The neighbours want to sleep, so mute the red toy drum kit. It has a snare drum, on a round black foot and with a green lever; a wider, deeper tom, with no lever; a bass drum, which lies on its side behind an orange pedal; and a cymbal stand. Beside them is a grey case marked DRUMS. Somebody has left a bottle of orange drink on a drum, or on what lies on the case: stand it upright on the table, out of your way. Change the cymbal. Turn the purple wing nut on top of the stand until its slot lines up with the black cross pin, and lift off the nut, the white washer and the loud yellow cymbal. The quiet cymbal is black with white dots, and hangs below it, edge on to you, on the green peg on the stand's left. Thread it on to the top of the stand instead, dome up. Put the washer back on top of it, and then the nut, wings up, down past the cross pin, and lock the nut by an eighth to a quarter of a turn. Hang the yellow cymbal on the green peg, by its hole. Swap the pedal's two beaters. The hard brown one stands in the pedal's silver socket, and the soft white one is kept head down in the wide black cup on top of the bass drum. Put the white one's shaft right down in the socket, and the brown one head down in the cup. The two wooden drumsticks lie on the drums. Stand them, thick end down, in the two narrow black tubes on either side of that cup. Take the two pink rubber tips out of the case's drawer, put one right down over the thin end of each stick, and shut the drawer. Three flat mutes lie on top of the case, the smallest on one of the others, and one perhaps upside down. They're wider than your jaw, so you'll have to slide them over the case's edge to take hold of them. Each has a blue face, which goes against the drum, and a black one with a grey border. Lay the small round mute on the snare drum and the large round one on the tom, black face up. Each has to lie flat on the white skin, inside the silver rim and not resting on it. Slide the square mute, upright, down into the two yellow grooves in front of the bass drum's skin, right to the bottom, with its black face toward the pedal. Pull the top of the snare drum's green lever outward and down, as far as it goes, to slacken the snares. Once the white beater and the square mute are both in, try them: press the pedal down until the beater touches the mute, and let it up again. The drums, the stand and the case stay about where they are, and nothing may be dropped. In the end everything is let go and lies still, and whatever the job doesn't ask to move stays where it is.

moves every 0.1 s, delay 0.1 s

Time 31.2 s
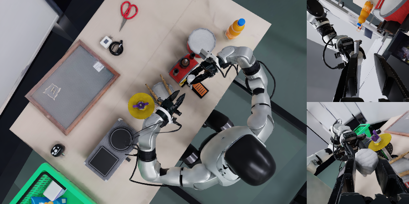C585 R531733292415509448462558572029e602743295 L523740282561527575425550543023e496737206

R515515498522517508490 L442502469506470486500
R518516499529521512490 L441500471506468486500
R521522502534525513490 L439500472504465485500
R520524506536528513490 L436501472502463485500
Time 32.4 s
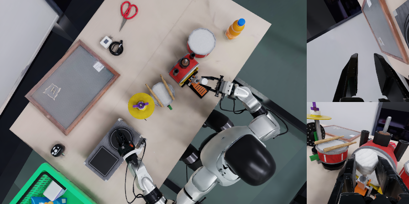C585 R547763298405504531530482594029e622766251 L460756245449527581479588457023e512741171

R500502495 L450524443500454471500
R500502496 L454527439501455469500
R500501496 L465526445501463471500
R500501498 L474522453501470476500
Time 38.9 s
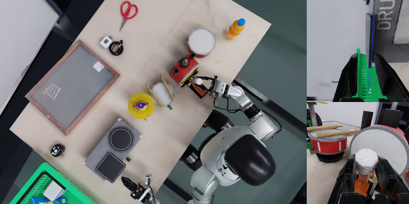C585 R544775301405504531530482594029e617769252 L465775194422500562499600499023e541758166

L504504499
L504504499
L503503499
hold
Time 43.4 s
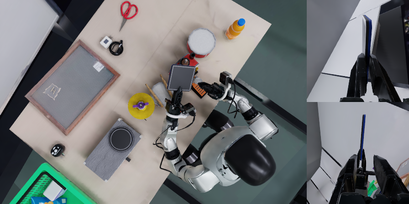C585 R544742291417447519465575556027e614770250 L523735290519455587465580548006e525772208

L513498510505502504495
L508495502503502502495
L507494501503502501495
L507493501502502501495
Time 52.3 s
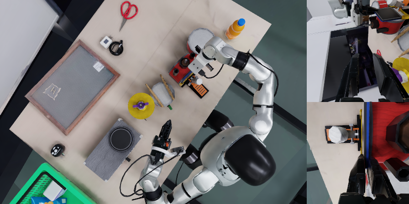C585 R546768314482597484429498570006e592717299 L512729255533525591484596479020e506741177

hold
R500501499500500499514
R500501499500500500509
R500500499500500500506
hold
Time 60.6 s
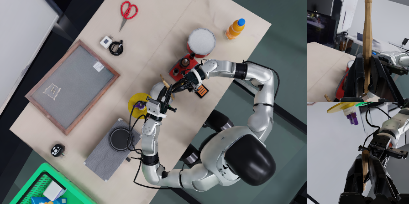C585 R513739284414498449550473418011e599732298 L514727288538484591585467458010e499747204

hold
hold
hold
hold
R500500500500500500516
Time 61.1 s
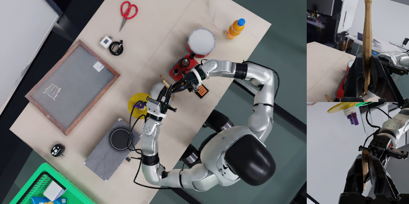C585 R513739284414498449550473418011e599732298 L514727288538484591585467459010e499747204

R500500500500500500516
R500500500500500500511
L498497500
L498497500
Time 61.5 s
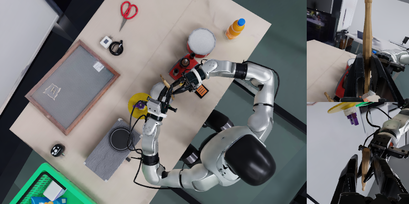C585 R513739284414498449550473417024e599732298 L515728288539486591585466459010e499747204

L499498500
R509500505
R517500510
R529504520495502498500
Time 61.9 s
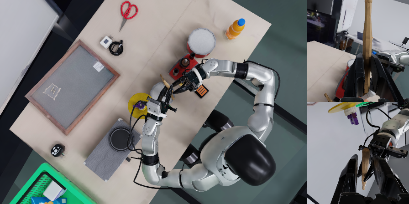C585 R515739286414499449550474417024e601731298 L515727288538485591585467459010e499747204

R536507527490503497500
R539515537479508492500 L503505508503498503491
R536521543471512488500 L507510517505495507491
R530522539471512488500 L512519530507492511491
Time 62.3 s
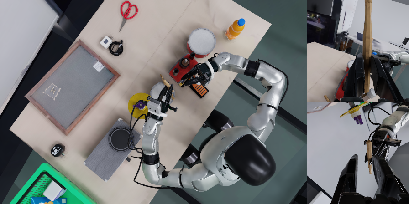C585 R528743296411498454542459419024e609730296 L516727290538483591586469459010e500749205

R524520533475511489500 L515526537507491515491
R515513519485506493500 L516529542508491517491
R508507509492503496500 L516530542507490518491
R504505504497502498500 L515527535504492516491
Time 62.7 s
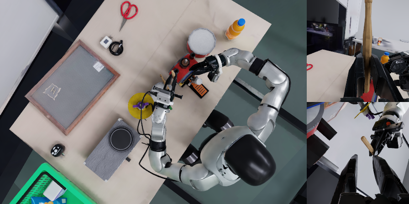C585 R535748306407498465529437428024e612729295 L520736303531480593593486466010e506755215

R502503502 L513522527502493513491
R502503502 L509513515501496508491
R502503502 L507506507501499504491
R502502501 L505500502
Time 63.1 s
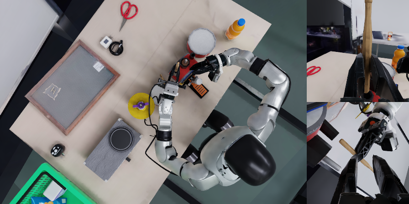C585 R535748306406499465527436428024e612729295 L523743311526481595596499473010e511758222

R501502501 L506498501
L507498501
L507498501
L506498500
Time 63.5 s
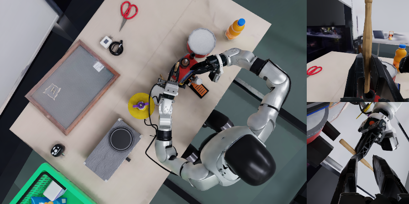C585 R535749306406499466527435429024e612729295 L523743312525482595597500474010e511758222

L504498500
L502499500
hold
hold
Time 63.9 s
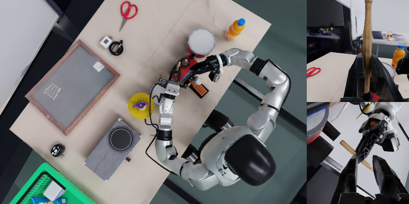C585 R535749306406499466527435429024e612729295 L524743312527481594596500473010e511758223

hold
L500504499
L500509498
L499511498
L499513499
L499513500
L499514500
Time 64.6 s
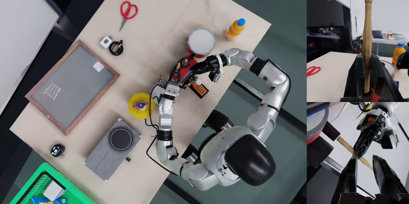C585 R535749306406499466527435429024e612729295 L524746311527481594596501473010e512759222

L499517500
L499519500
L499520500
L499519500
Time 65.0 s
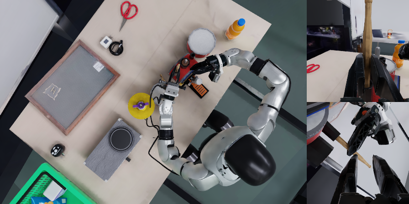C585 R535749306406499466527435429024e612729295 L524750311527480594596501472010e514761222

L499514500
L500510500
L500506499
L499505499
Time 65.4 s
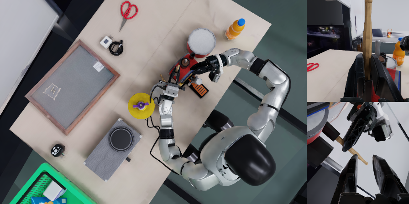C585 R535749306406499466527435429024e612729295 L524753312527480594596501472010e515762223

L500504499
L500504500
L500503500
L500503500
hold
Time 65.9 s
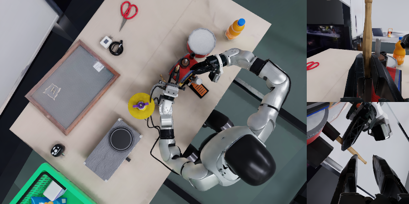C585 R535749306406499466527435429024e612729295 L524754312527481594596500473010e515762222

hold
L500501500500500500516
L500501499500500500516
L500500500500500500512
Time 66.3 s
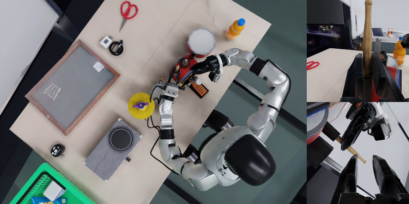C585 R535749306406499466527435429024e612729295 L524755311527481595596500473017e515762222

L500498500
L500498500
L500498500
hold
L497500490
L494502481
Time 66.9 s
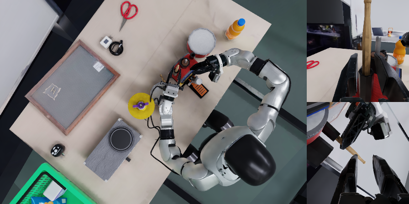C585 R535749306406499466527435429024e612729295 L524755311527481595596500473024e515762221

L498499470497504503500
L502494466494507507500
L509487464490510511500
L514483464486512514500
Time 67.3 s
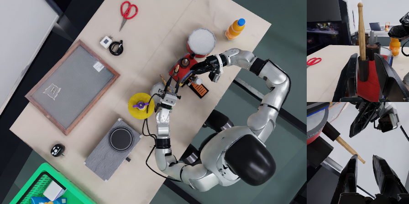C585 R535749306406499466527435429024e612729295 L523755301532489594595507468024e510760212

R494505495497503492500 L508482458477511518500
R488510490495506484500 L501481452471508521500
R479519478493507470500 L484488446463502521500
R473526472493508461500 L472495443458497520500
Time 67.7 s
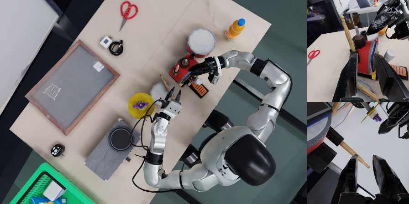C585 R534751305405506470518432429024e613728295 L523749288541518589588519456024e499747202

R473531470496509456500 L455503446457490518500
R476534472498509455500 L447509449459486517500
R480531478501512455500 L439516453462483515500
R484529485503515455500 L431520456465481517500
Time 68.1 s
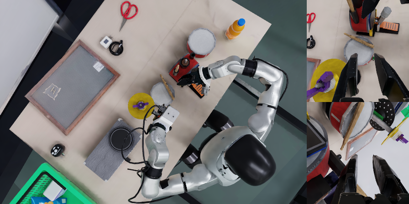C585 R523761295419556481471434431024e602724298 L510747267523571567584520450024e496723197

R488523495504521455500 L427522460470480518500
R490519501504525456500 L427523461474480520500
R495513506503523465500 L427524463479480522500
R499509508502520473500 L428524464482480523500
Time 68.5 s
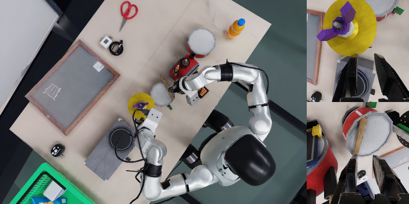C585 R517768290456590499430465438024e581721297 L488754254494592539588524459024e497717197

R502503510502513485500 L429525466488480526500
R500499506501506494500 L430526466491480528500
R500497505 L441521472496483526500
R498497501 L450512478499485524500
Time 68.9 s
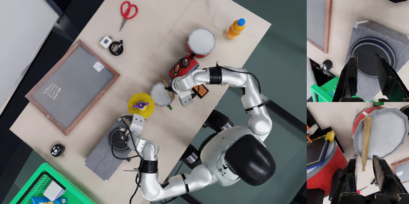C585 R518770292474596505416480449024e573720294 L466765243461590520586543471024e496720197

R498497500 L469503488501491515500
R498497500 L481495494502494509500
R499498500 L489493497502496504500
L492495496501497503500
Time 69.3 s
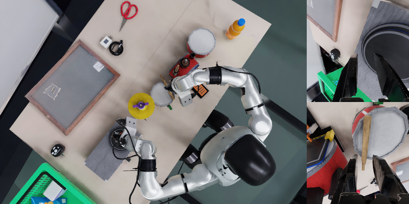C585 R517770292474596505416480449024e572720294 L458768240447584515580555477024e496724196

L493496496501497502500
L493496497501497502500
L494496496501497502500
L496498497
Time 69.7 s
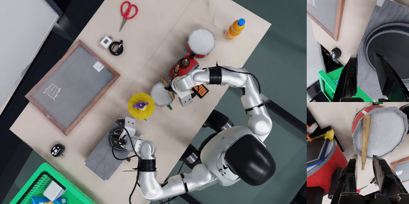C585 R517770292474596506417480448024e572720294 L457767239446583515580556479024e496724196

L498499499
hold
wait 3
R497509501501503501500 L494502504500500499500
R494519502500505502500 L488505508499499498500
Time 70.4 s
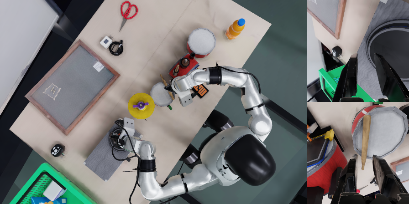C585 R517770292474596506417480448024e572720294 L456767239445582515580557480024e496724196

R493526502500505502500 L481508513499499497500
R493527503 L478510515498499497500
R496517504 L482514509
R499508504 L489517504
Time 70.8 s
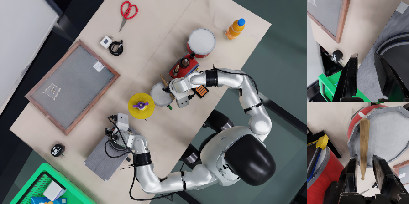C585 R515778292472596506415478452024e571724293 L450770244447584514581555481024e495726202

R501503502 L496512501
R501502501 L499505502
R501502501500500499476 L504500499
R501502501500500499476 L510500496
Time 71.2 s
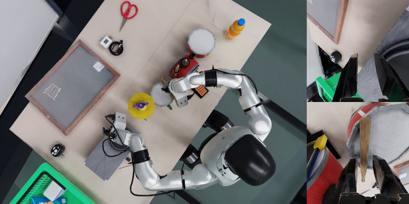C585 R515778292472596506415478452018e570725293 L448773244447584512582554481024e495728204

R501502501500500499489 L515501492
R501502501500501500491 L517501492
R501492500500500500491 L519502491
R501481500500500500491 L521503490
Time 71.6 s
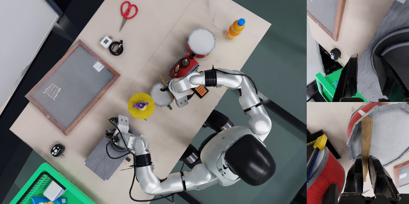C585 R515778293472596506415478452011e571724293 L451773240445583512581556481024e495727200

R502462497505489509491 L522503489500501497500
R502448491508478519491 L522504489500501497500
R506442488513474528491 L516504494500501497500
R506441484515474533491 L511505498500501497500
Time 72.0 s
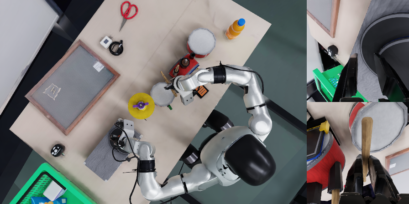C585 R517766294459591509424472441011e579719296 L456772236445583513580556481024e496727195

R507440487517482537491 L507505500499500497500
R508442490518488538491 L506505500499500497500
R509443497520497540491e549508496 L504498501499500497500
R511443502521502541491e543513493 L502491503499501497500
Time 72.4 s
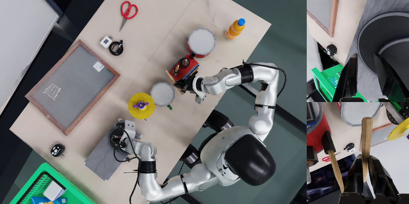C585 R521748294425564515450460424011e598716298 L458772236446583513581556482024e496726195

R514446511525508542491 L499485503
R517445519529512542491 L495482502
R521460531533512537491 L496489499
R526474541536512532491 L497496499
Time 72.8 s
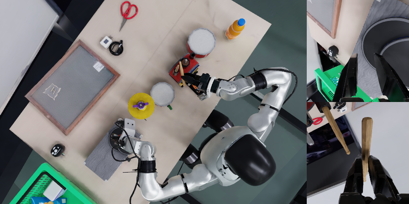C585 R525736300410525535457459419011e611722296 L458767238448584514582554480024e496724196

R525496546534506520491 L498500498502499505500
R522509544532499511491 L497499500506498511500
R517521539525492501491 L500497500510499516500
R515528537519490496491 L500493501513499520500
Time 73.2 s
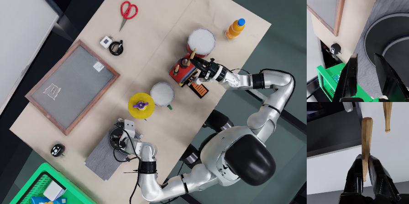C585 R533734317412484546458479412011e617729293 L457768237444582514580558482024e496725195

R511526529513490495491 L502488500513500522500
R510522525508492495491 L502482498513500524500
R507512515504496497491 L505480496511502524500
R505505508 L506479493511503524500e511513479
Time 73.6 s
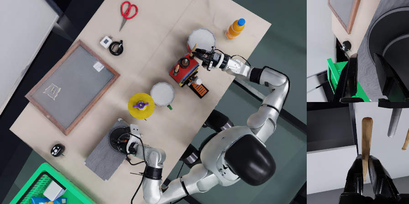C585 R537743328406481530470499405011e616734293 L458768234425562522562578492024e499734188

R502500502 L507476490510504525500e513508476
L511480488508505523500
L513481488507506522500
L513479488507507522500
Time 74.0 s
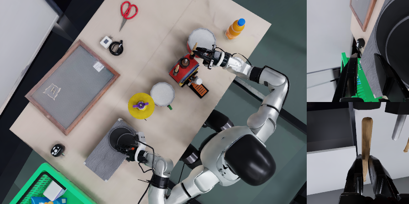C585 R537744329406482529471500404011e615735293 L460765228412539528539592496024e504738179

L515481487506508521500
L517481488506509521500
L524487487505512521500
L530494486505515521500
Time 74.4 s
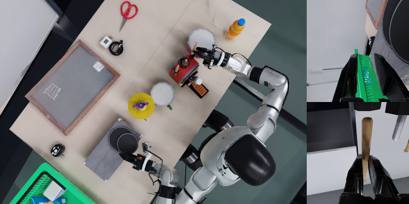C585 R538744329406482529471499404011e615735293 L466762220408517536517598497024e512737169

L539513491505518515500
L545530496505520510500
L541540501502517502500
Re497495502 L535542503500513497500
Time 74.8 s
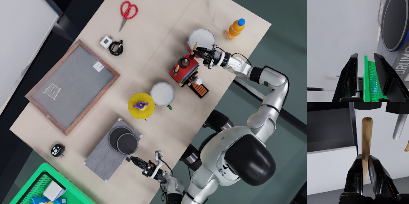C585 R538744329406482529471499404011e615735293 L477766217416497553497600501024e519735163

Re497495502 L523528503499508496500
L514517499498504496500
R500503500 L508509498498501497500
L506506498499500497500
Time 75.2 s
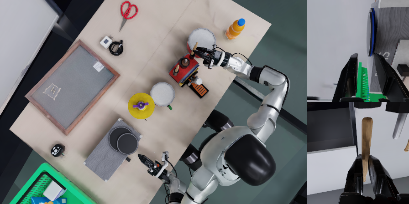C585 R538744329406482529471499404011e615734293 L482773219421498561498600502024e521740163

L506506497499500497500
L506505497499500497500
L504504499
L503502500
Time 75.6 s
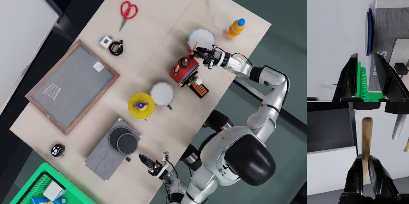C585 R537744329406482529471499404011e615734293 L483774218421499561499600501024e521740163

L502501500
hold
hold
hold
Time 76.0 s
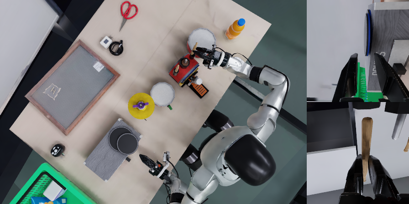C585 R537744329406482529471499404011e615734293 L484775218421500561500600501024e521740163

hold
R504503498502500500491 L496502505
R508506497504500499491 L492504510
R507505497504500499491 L488505512
R503504497503499498491 L487506511
